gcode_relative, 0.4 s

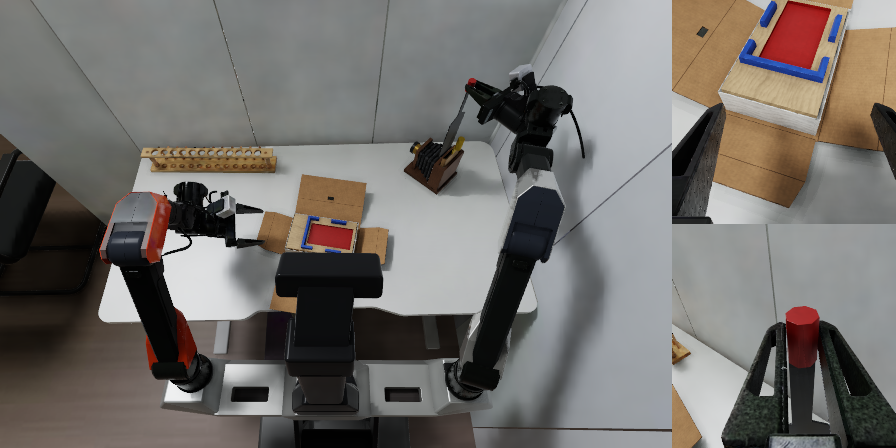R 574 -325 389, 76 64 0, 64 -76 -2, 16. L 336 183 138, 16 -93 -35, -99 -17 0, 84. Camera -114 -35 986, 48 2 -88, 2 -100 -1

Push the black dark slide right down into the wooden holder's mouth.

T1 G91 G1 X-2.9 Y-25.6 Z-2.9 A0.6 B-0.8 C0.2 S0.0
T2 G91 G1 X0.0 Y0.0 Z0.0 A0.0 B0.0 C0.0 S84.9
